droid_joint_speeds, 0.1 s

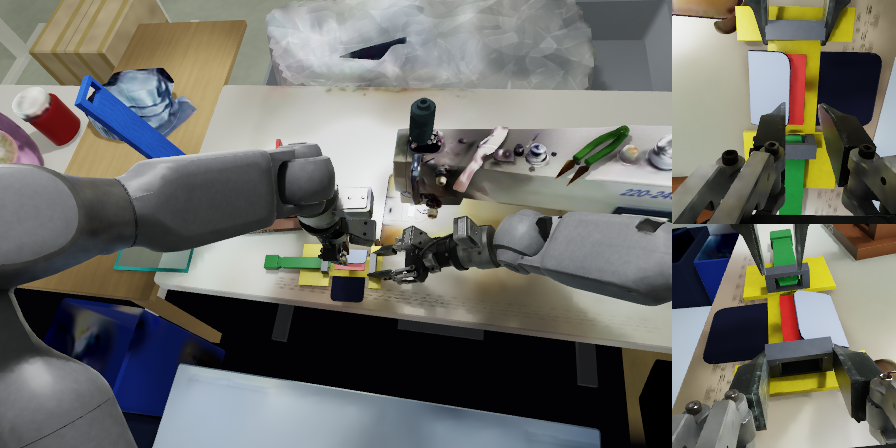R joints -153 -62 76 79 79 22 -27, 482 89 18, 3 88 -47, 100 -3 0, 42. L joints 120 68 -64 -94 -67 26 38, 478 139 63, 1 -7 -100, -100 3 -1, 23. Camera 154 -2 870, 44 18 -88, 8 -98 -16

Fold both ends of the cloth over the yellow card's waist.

[0.00, 0.00, 0.00, 0.00, 0.00, 0.00, 0.00, 1.00, -0.15, 0.05, 0.23, -0.37, -0.23, -0.06, -0.37, 0.73]
